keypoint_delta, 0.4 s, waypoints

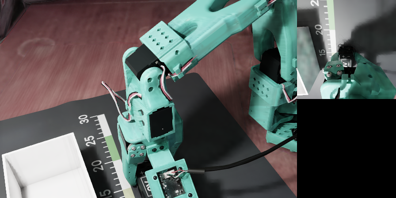R -25 351 295, 1 100 2, 95 -2 32, 30. Camera 370, -4 62 78, 100 7 0

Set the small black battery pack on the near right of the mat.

R500500500517500506479500493
